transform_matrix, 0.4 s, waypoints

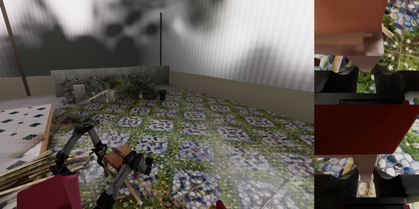R 488 -58 162, 9 98 -18, 99 -10 -2, 30. L 307 170 166, -9 -91 -40, -100 9 2, 30. Camera -270 -903 1171, 75 58 -33, 61 -79 0
right matrix: 0.040 0.995 0.093 0.488 0.177 -0.099 0.979 -0.058 0.983 -0.023 -0.180 0.162; gripper: 0.030
left matrix: -0.017 -0.996 -0.088 0.307 -0.401 0.088 -0.912 0.170 0.916 0.020 -0.401 0.166; gripper: 0.030

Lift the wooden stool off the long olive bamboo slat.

right matrix: -0.040 0.986 0.159 0.516 0.177 -0.149 0.973 -0.070 0.983 0.067 -0.168 0.161; gripper: 0.000
left matrix: 0.031 -0.998 -0.062 0.303 -0.363 0.046 -0.931 0.176 0.931 0.051 -0.360 0.137; gripper: 0.000
